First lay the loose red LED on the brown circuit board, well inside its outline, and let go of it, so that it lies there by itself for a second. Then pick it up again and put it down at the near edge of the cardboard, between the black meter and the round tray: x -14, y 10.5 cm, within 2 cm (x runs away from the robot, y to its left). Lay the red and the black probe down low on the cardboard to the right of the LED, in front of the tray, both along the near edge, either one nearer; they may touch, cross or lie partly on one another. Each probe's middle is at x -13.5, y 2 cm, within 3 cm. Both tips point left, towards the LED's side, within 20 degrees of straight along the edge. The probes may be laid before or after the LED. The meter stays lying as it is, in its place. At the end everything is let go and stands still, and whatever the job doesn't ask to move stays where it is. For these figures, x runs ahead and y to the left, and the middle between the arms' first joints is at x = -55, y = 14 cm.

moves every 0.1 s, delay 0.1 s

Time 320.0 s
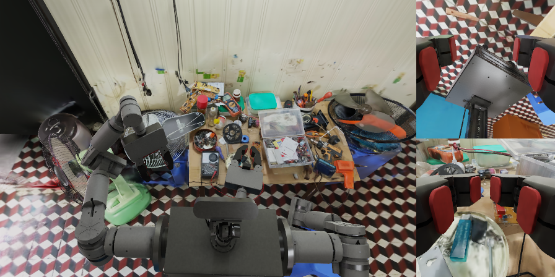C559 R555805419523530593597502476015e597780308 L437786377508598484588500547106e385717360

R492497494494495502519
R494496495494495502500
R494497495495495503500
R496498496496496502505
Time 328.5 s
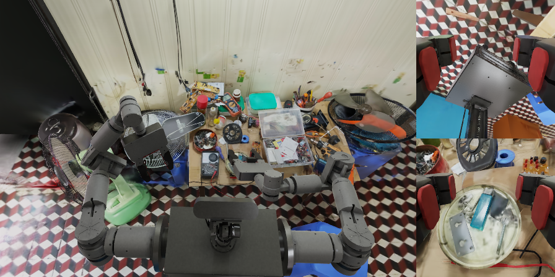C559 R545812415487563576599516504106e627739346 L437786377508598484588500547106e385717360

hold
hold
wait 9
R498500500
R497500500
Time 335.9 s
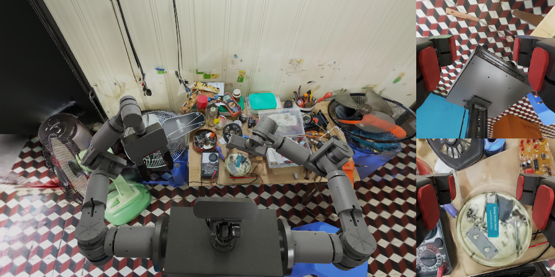C559 R544812421498591542594516469106e610722353 L437786377508598484588500547106e385717360

R500503501
hold
hold
hold
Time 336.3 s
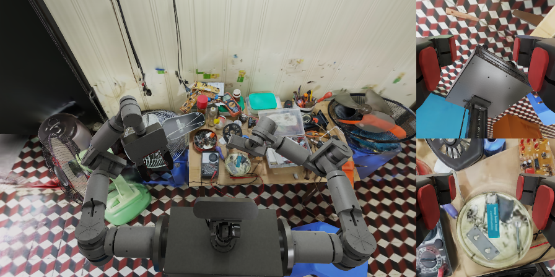C559 R544813422498591542593516468106e610722353 L437786377508598484588500547106e385717360

R500499500
R500498499
hold
R498500501500495500500
R497500502500490500500
R497501502499489500500
R496502501498491501500
R497502501499495501500
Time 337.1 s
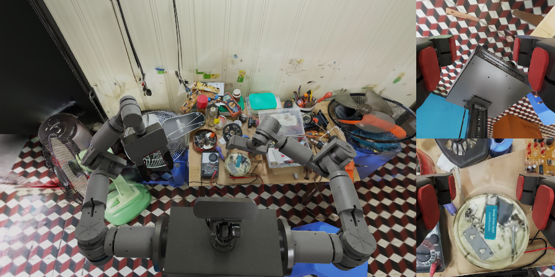C559 R543813422493591541597516480106e613722353 L437786377508598484588500547106e385717360

R498501501498496500500
R497500501498494500500
R497500501498495501500
R497501501498496501500
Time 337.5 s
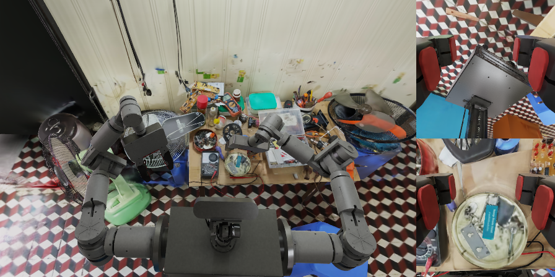C559 R542814423490592538598516487106e615722353 L437786377508598484588500547106e385717360

R498501501499496500500
R497501501499497500500
R498501501499498500500
R497500501499497500500
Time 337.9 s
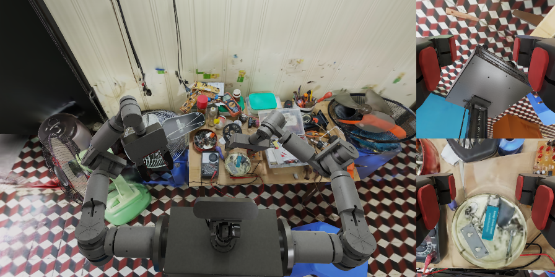C559 R541814423488593535598516491106e615722353 L437786377508598484588500547106e385717360

R498500501
R498500501499498500500
R498500501
R498500501499498500500
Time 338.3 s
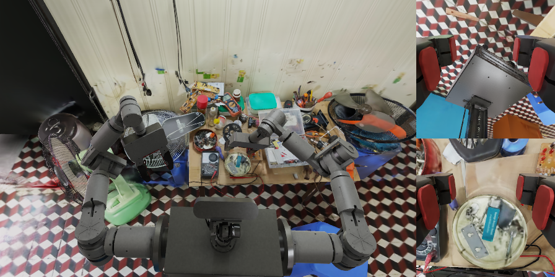C559 R541814424487593534598516494106e614722353 L437786377508598484588500547106e385717360

R497499501499497500500
R497499502499497500500
R498500502
hold
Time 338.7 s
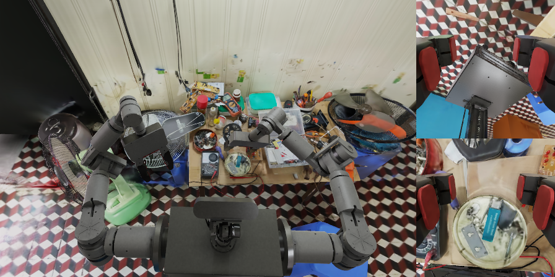C559 R540814424486594532599516497106e613721353 L437786377508598484588500547106e385717360

hold
hold
hold
R500500500
hold
hold
R500499500
R500498500
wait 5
R500496499500501500500
R501492499499503500500
R503493499499507501500
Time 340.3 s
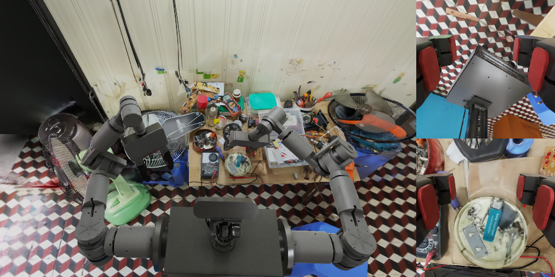C559 R539814424486594532599516497106e613721353 L437786377508598484588500547106e385717360

R504495497499510501500
R504497497499509500500
R502499498500506500500
R502500499500504500500
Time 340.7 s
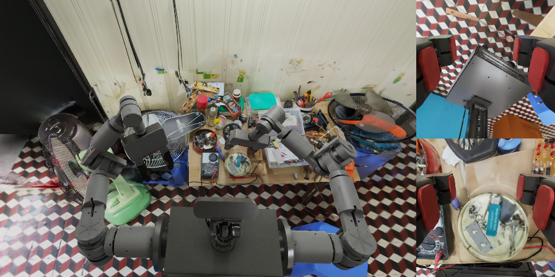C559 R541812423488594532597517485106e612720353 L437786377508598484588500547106e385717360

R502500499499504500500
R502500499499504500500
R502500498500504500500
R502500498500505500500
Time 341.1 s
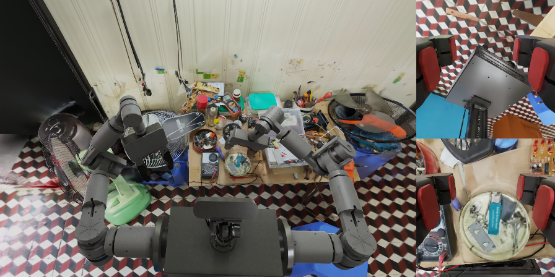C559 R542812422490594532596517479106e611720353 L437786377508598484588500547106e385717360

hold
hold
R500501500
R500502500
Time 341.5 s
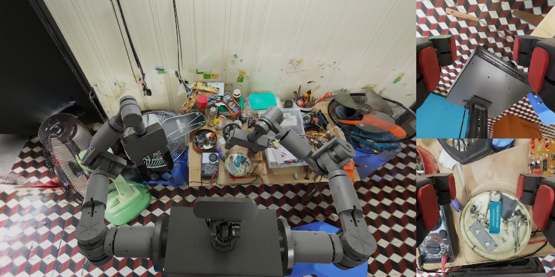C559 R542811422491594532595517476106e610720353 L437786377508598484588500547106e385717360

R501503500
R501502500
hold
hold
hold
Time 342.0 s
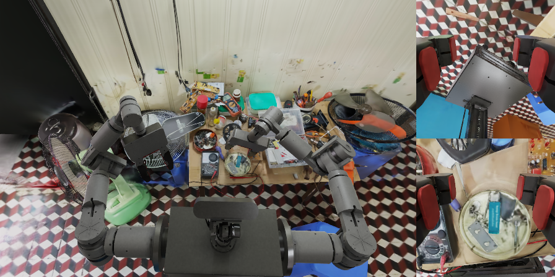C559 R542812422491594532595517476106e610720353 L437786377508598484588500547106e385717360

hold
R499501500
R499502500
hold
R500502500
R500502501
R500503501
R499503500
